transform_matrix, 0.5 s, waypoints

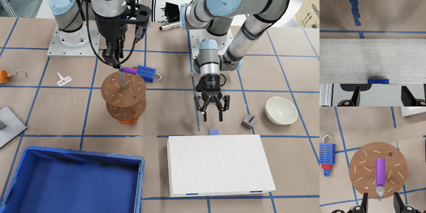R 444 -76 338, 0 0 -100, 98 -18 0, 40. L 524 268 101, 94 2 -34, -2 100 0, 60. Camera 878 10 813, -50 6 -86, 2 100 6
right matrix: 0.183 0.983 0.000 0.444 0.983 -0.183 -0.001 -0.076 -0.001 0.000 -1.000 0.338; gripper: 0.040
left matrix: -0.340 -0.016 0.940 0.524 -0.002 1.000 0.016 0.268 -0.940 0.003 -0.340 0.101; gripper: 0.060

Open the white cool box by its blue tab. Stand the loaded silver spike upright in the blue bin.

right matrix: 0.183 0.983 0.000 0.444 0.983 -0.183 -0.001 -0.077 -0.001 0.000 -1.000 0.290
left matrix: -0.339 -0.016 0.941 0.566 -0.002 1.000 0.017 0.268 -0.941 0.004 -0.339 0.087
